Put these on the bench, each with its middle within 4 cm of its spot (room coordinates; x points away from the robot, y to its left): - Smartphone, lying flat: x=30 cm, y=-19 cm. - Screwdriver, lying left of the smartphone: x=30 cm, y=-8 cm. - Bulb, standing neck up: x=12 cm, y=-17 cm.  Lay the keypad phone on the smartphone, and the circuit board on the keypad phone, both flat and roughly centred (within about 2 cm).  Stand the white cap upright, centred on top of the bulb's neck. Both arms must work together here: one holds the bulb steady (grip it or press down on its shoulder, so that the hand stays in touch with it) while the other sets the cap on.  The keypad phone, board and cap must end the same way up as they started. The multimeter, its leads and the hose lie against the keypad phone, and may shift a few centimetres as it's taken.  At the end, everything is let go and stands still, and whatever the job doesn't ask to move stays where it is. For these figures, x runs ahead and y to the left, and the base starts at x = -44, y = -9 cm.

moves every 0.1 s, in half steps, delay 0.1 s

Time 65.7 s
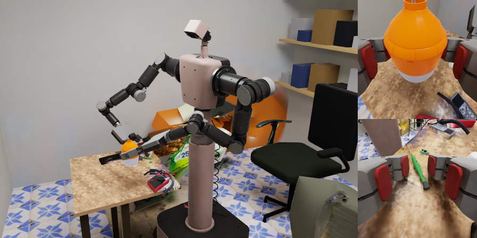C520 R448723692567553448437502422031e426632754 L432685627419547534541503591073e570661599 E500554

R502504501500500500494 Le497498501
R500500500 B500500500
R500500500500500500526 B500500500
R499506502499500502522
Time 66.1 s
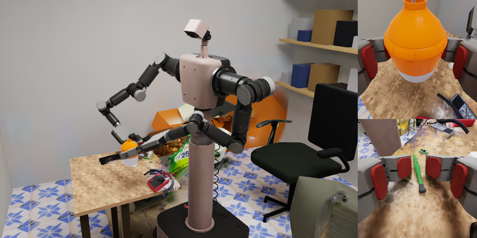C520 R448723691566554448437501422023e426632754 L432685627419547534541503591073e570661599 E500554

R503502502500500500507
hold
hold
hold
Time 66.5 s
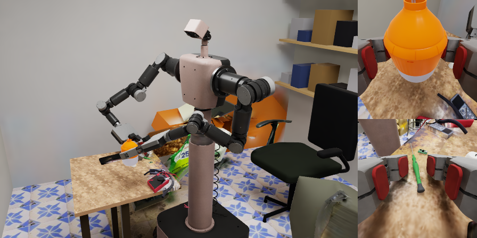C520 R448723691566553447437501422036e426632754 L432685627419547534541503591073e570661599 E500554

R502500501500500500480
R503500502501500498481
R504498500
R504498500501500498507
